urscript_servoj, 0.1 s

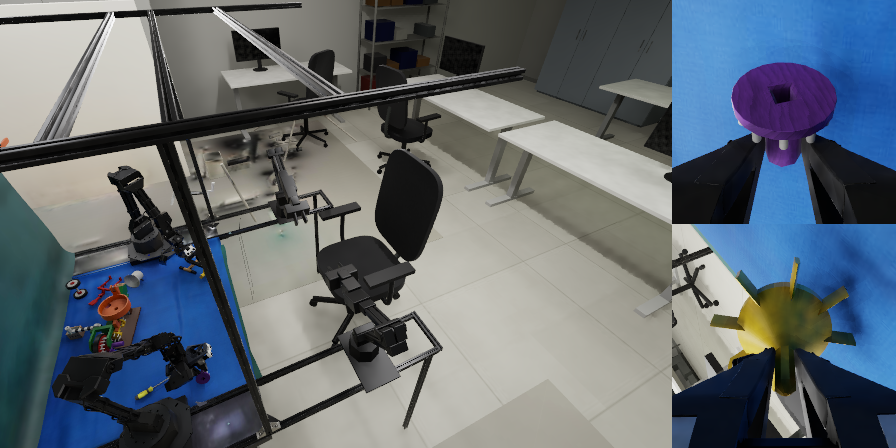R joints 43 3 66 10 -34 99, -222 -196 61, -47 66 -59, 15 -60 -79, 9. L joints -28 -11 59 153 -48 -7, -155 317 45, -30 10 -95, 95 0 -30, 18. Camera -346 1033 1182, -32 -70 -63, -91 42 0
servoj([0.7433, 0.0534, 1.1480, 0.1669, -0.5958, 1.7234]) # right
rq_move(219) # right
servoj([-0.4892, -0.1943, 1.0366, 2.6715, -0.8400, -0.1205]) # left
rq_move(187) # left

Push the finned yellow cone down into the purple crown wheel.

servoj([0.7412, -0.0052, 1.1351, 0.1693, -0.4910, 1.6998]) # right
rq_move(255) # right
servoj([-0.4848, -0.1727, 0.9985, 2.6463, -0.7698, -0.1777]) # left
rq_move(255) # left
